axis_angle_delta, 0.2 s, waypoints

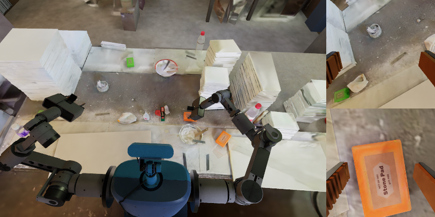R 509 -214 61, 18 36 -92, 98 -18 12, 58. L 370 403 371, 77 0 -64, -35 -84 -41, 68. Camera -103 -46 1084, 53 2 -85, 4 -100 1

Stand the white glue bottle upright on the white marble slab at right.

right position: -0.1 0.0 0.5; rotation: 0.49 -0.63 -0.59 4.3; gripper: 5.6
left position: 0.0 0.0 0.0
